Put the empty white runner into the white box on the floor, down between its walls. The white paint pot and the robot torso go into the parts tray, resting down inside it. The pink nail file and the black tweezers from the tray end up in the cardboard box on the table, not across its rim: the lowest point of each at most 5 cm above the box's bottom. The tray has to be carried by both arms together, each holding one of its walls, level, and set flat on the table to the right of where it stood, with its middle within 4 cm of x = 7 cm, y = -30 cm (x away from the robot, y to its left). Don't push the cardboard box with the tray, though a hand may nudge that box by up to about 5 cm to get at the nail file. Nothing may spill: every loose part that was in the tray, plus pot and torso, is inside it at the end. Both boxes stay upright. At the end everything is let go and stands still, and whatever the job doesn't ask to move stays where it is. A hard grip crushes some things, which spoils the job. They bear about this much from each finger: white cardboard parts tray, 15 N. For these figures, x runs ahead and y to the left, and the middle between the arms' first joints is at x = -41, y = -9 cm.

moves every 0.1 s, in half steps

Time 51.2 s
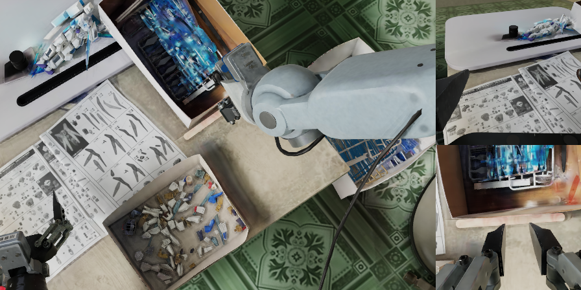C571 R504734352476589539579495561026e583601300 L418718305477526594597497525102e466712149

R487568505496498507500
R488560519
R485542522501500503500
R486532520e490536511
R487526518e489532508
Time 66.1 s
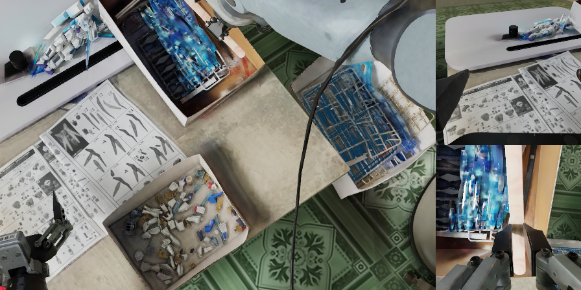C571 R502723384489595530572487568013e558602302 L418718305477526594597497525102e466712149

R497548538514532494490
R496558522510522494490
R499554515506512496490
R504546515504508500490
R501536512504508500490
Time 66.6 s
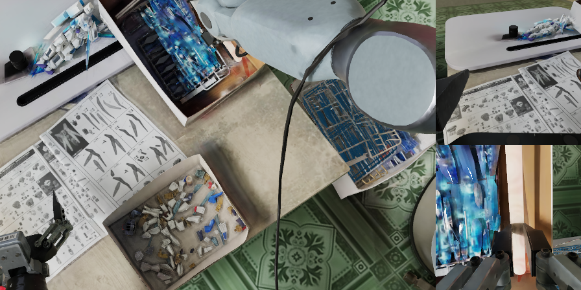C571 R503736390499593538581479554013e552612304 L418718305477526594597497525102e466712149

R498520508
R494516504
R496516504
R497518501e509522504
R496514503e509520504
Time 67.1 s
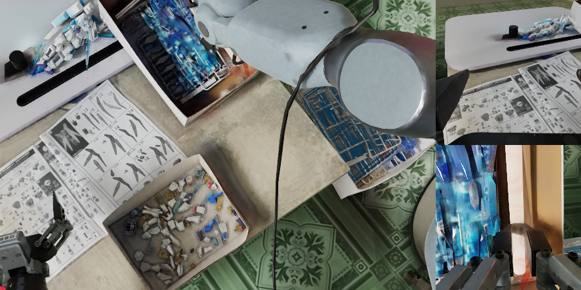C571 R503741390500592539582478553013e551617304 L418718305477526594597497525102e466712149

R499514502
R500512504
R500512504
R498508504
R497504501
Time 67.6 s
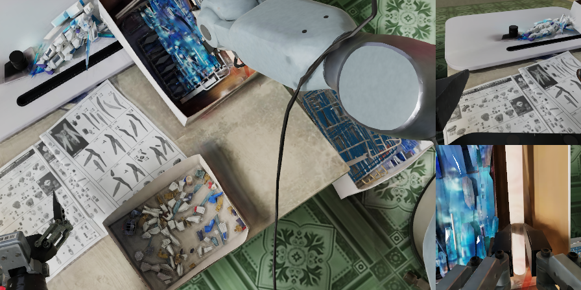C571 R504744391500592538582479553013e551619305 L418718305477526594597497525102e466712149

R495500502
R495500502
R496500500
R496498500
hold
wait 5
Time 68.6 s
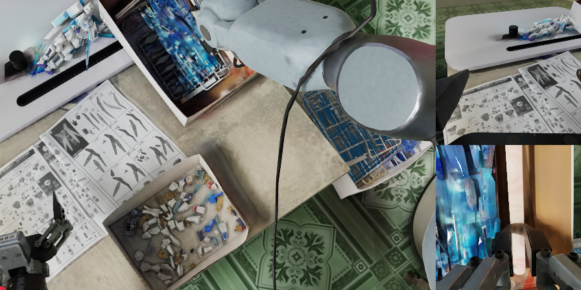C571 R503744391499592538582479553013e551619305 L418718305477526594597497525102e465712149

R500500500500500500514 L511502496499504502460
R500500500500500500511 L520504492498508504460
R502470496500500500509 L534508486496514507460e450480462
R502442492 L542508483496518507460e440474455
R502426492 L540510482496518507463
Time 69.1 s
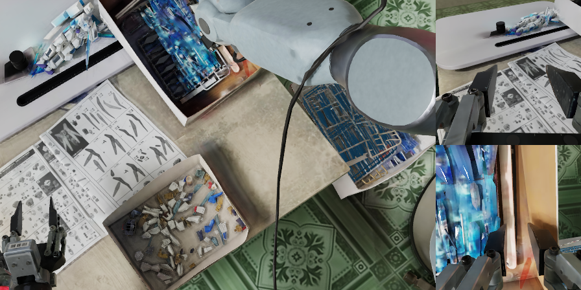C571 R503736390499592539582479553023e553614304 L425719302485527595599502515042e457709143

R503430486 L538508486496516507476
R502430483 L536508486496514507490
R503454490e522470495 L524504492498508504500
R495464475496490500500e521470493 L531506486497512505500
R489464454492480498500 L545508482496518509500
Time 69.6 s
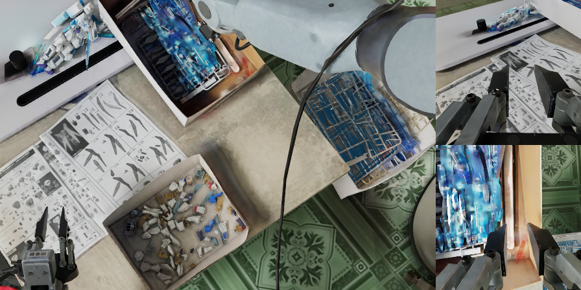C571 R501723385497593537579479558023e557603302 L433721298494530595600508504025e453705137

R478468449492472498500 L551512478496522509500
R477486446490466497500 L554512477496522509500
R477502437487464496500 L552514477493522510500
R476502439488466496500e477468484 L555510478494522508500
R475502438488466496500e469466482 L551510478496522509500
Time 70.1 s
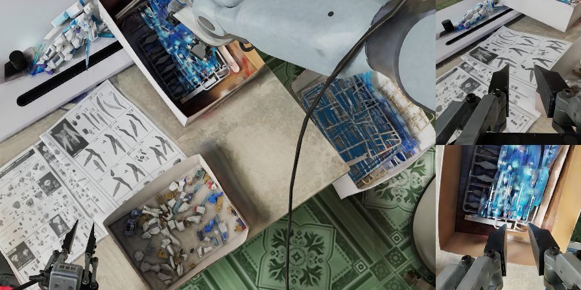C571 R494720370489596525557485581023e557595299 L445724293510534593597516484025e445700132

R478502440490464493500 L554512477496522509500
R477504442491464496500 L552512477496520509500
R472504439490464497500 L554510477496522509500
R472504439488464496500e467484486 L554512477496522509500
R472502439488464496500e462486486 L551510478496522509500
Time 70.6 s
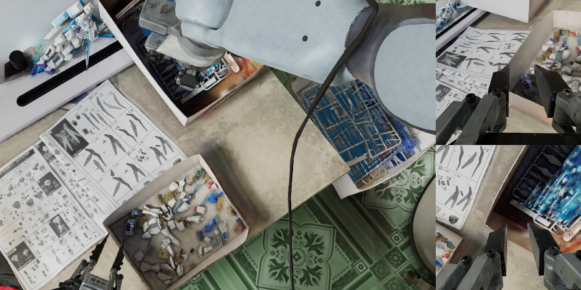C571 R486720354486598512525492596023e551591296 L458728287524540588591523465025e437695130

R477502444491464496500 L554510477496522509500
R477502444491464496500 L553508479496522509500
R474504440488464496500 L555508478496522509500
R472504444488464496500 L551508478496522509500
R474510449491466496500 L551510478496522509500
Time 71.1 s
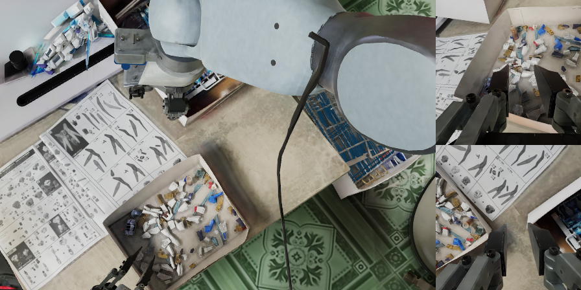C571 R479720339488599498492501600023e543590294 L471731282537546581580528447025e430692131

R474516445490466497500e488524507 L550510480495520511500
R476522446488464496500e493534514 L553510479496522509500
R471524446487464498500 L554508477496522509500
R471530450487464498500 L549510477496522509500
R477532453488466496500e484548514 L550506480496520507500
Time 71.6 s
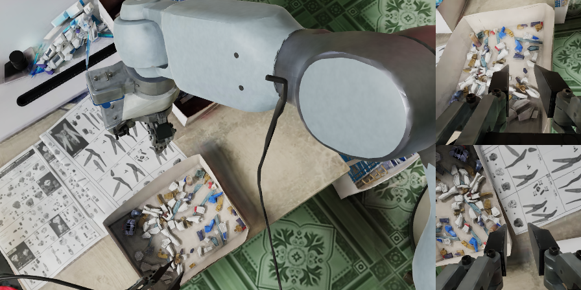C571 R473726326495599486459511590023e537597295 L483734276547553570566531432025e425691135

R488524474495480497500e506544519 L530504488499512506500
R483520476493488501500 L525502490498510504500
R488520479493484501500 L521504490498510504500
R489524477494484499500e498538513 L519502494498508504500
R493520483496486498500e508540515 L517502493498506504500
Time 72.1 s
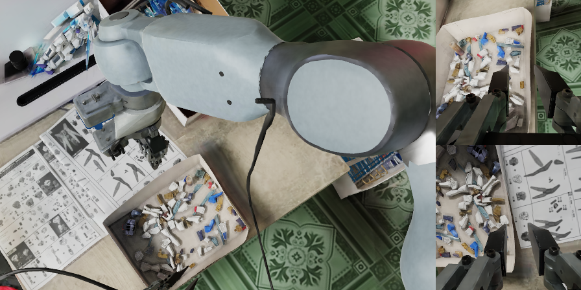C571 R471731320499598481445516582023e536606298 L489735274551556565559532426025e423691138

R491512487495492502500 L512500495
R494510490496494500500 L512500495499504502500
R497512492498494499500 L511502496499506502500
R495514487498492499500e510532512 L511500496
R497514487496492498500e513536513 L509502495499504502500
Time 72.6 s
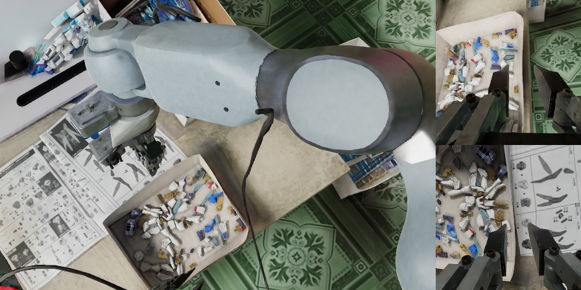C571 R470733317502598479439518578023e537611299 L491735273552557563556533424025e422692139

R492512485495494502500 L510504494
R496508496 L505502498
R499504497
hold
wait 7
R501520494 L507516512500502500500
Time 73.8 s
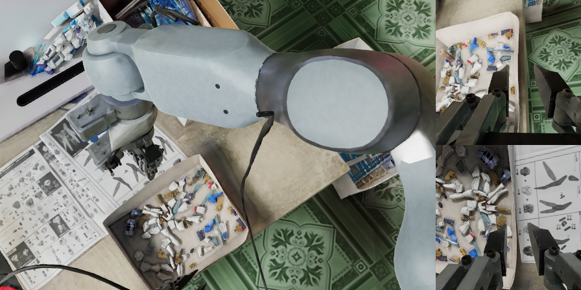C571 R469735316502598478438518576023e537615300 L492736273553558563555533423025e422692140

R500536491 L513530524
R502538487 L514534525
R500524491e513536509 L508524515
R500518496e517536511 L507518512
R496516489 L505518513
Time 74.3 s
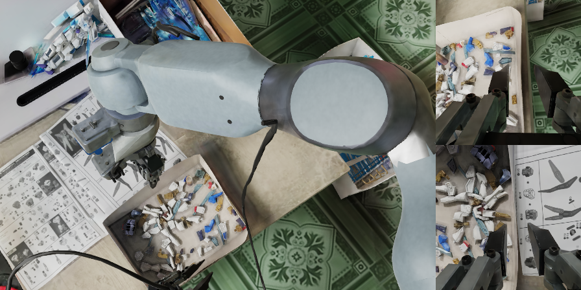C571 R469742314502598478437518576023e539622302 L495742278553558562555533423025e425697145

R499516493 L507516512
R499514497 L504514511
R498512499e509524504 L505512509
R498512499500502500500e511528505 L505512509
R498512495 L505512509
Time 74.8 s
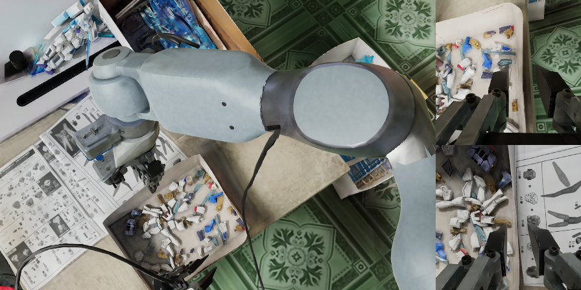C571 R469746313502597478438518576023e540626302 L497745280553558562555533423025e427699148

R501510498 L503512508
R500506500 L500508504
hold
hold
hold
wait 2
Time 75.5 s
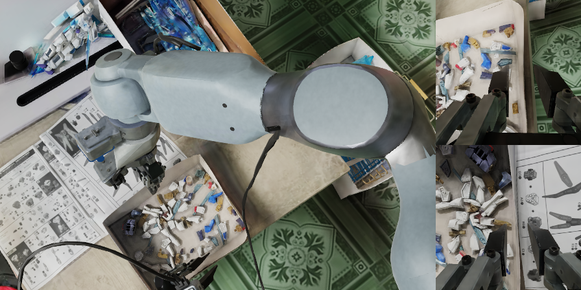C571 R469747313501597478438518576023e540627302 L497746281553558562555533423025e427700148

R500500500500500500482 L500500500502500501481
R500500500500500500482 L500500500502500501481
R500500500500500500489 L501500498500500500488
hold
hold
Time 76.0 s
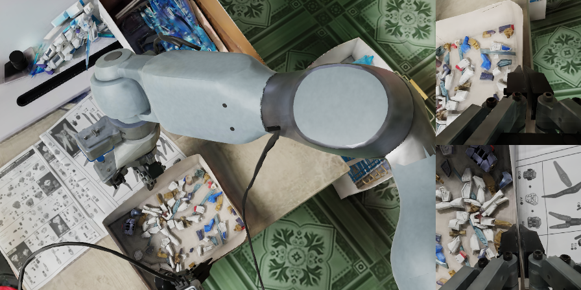C571 R469747313501597478438518576004e540627302 L497746281553558562555533423004e427700149

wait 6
R502478501 L502480501
R503458504 L504458502
R518450518 L516450517
R532456529 L531456528
R549476540e546494511 L548472542
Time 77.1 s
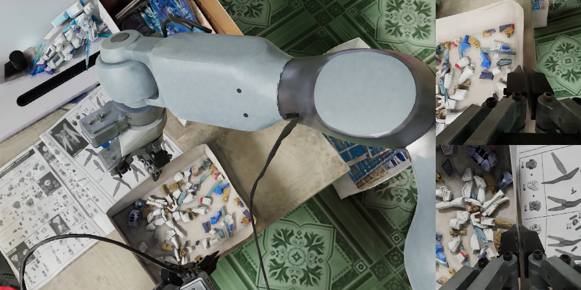C571 R473739316501597478438518576004e545622303 L501738284552558563555533423004e429702153

R556490545e546506511 L557488548
R538500532 L541498534
R538500532 L540502531
R548500539 L549504540e547530550
R545500536 L542500532e546526538
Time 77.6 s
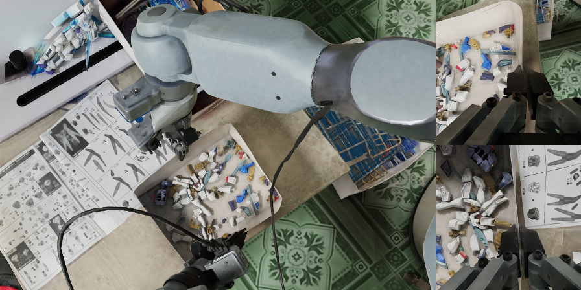C571 R484738325501597477438519576004e553622305 L513737294553557563555534423004e437709165

R542498536 L539500533
R549498545 L547504541
R546498538 L541500534
R542498536 L539502535
R548498542 L548504542
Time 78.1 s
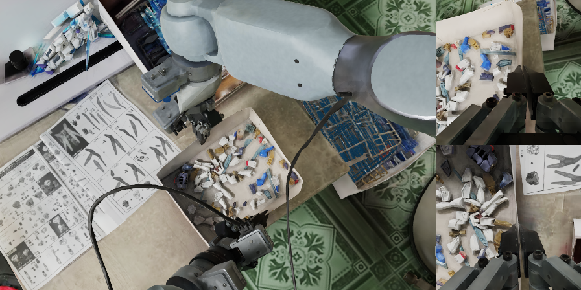C571 R495738334501597477437518576004e558622306 L523737302553558563555533423004e445713175

R544498537 L541500534e540512540
R540502536 L538506532e536508536
R540506536 L541510534
R543506535 L539508530
R529516523 L525518521
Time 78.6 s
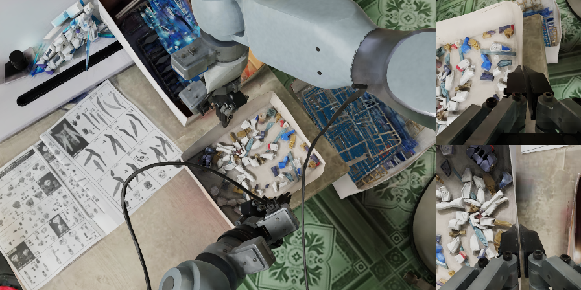C571 R504739342501597477438519576004e562624306 L533738310553557563555533423004e453715184

R521522517 L517526515
R516524512 L513528509
R511514510 L508516506
R506514505 L504514504
R503516504e487500500 L503516504e489498508
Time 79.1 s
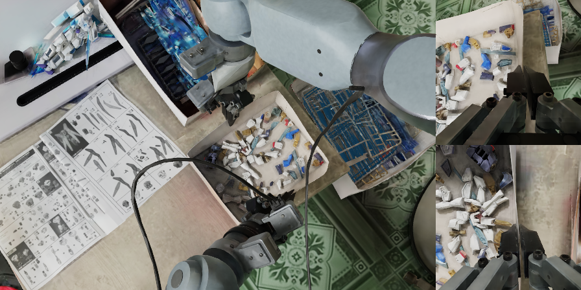C571 R507744344501597477438519576004e562627306 L535743312553557563555533423004e455715185

R503518504e485502499 L502518501e485496508
R503514504 L499518502
R500512504 L501516503
R501514503 L502516501
R502508501 L502510501
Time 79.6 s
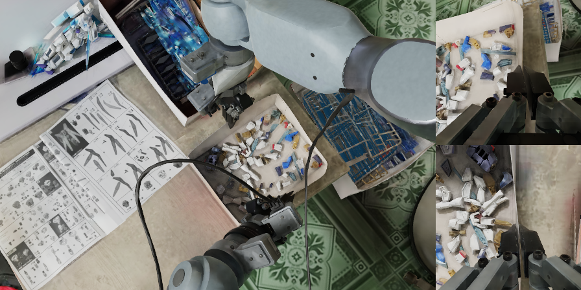C571 R507747344501597477438519576004e560628306 L535746312553557563555534423004e454715185

L502504501
hold
hold
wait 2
R500500500500500500513 L500500500500500500521
R500500500500500500513 L500500500500500500521
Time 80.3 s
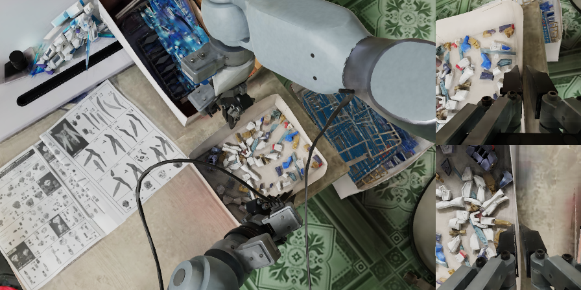C571 R507747344502597478438518576010e560628306 L535747312553558563555533423014e454715185

R500500500500500500510 L501500498500500500515
L501500498500500500505
hold
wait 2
R497480505 L493484488
R497460510 L487466476
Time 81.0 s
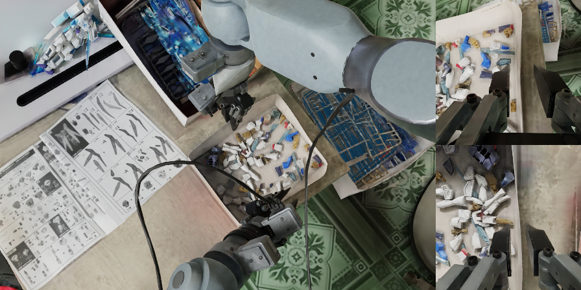C571 R507745344502597477438519576016e560627306 L534745310553558562555533423024e453715184

R496436518 L480446463
R497426521 L476434459
R497434519 L477440464
R498446517 L483450471
R500472509 L490472484
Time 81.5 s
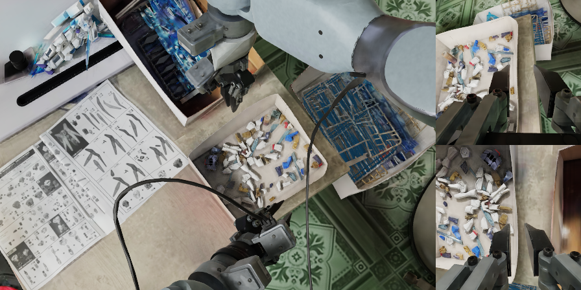C571 R507731348502597478438519576016e561620306 L530733302553558563555534423024e447714179

R499488506 L496488496
hold
hold
hold
hold
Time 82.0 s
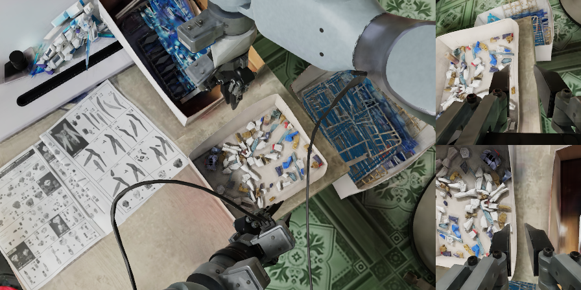C571 R507730348502597478438519576016e561620306 L529732302553557563555534423025e446714179

hold
hold
hold
hold
hold
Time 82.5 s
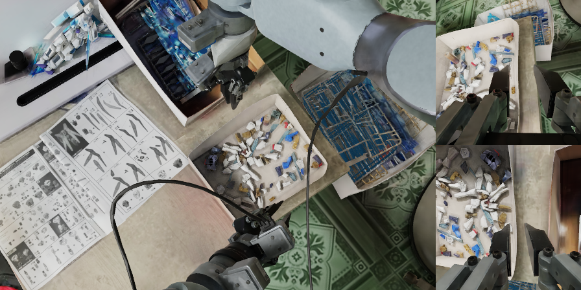C571 R507730348502597478438519576016e561620306 L529732302553558563555533423025e446714179

hold
hold
hold
hold
hold
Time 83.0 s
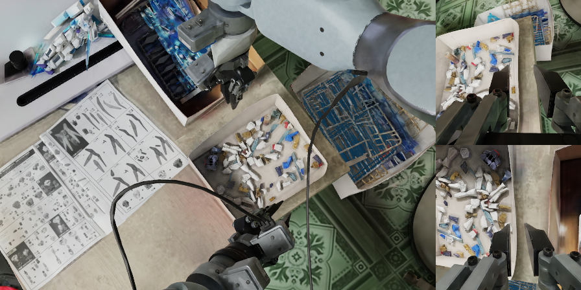C571 R507730348502597478438519576016e561620306 L529732302553558563555533423025e446714179

done
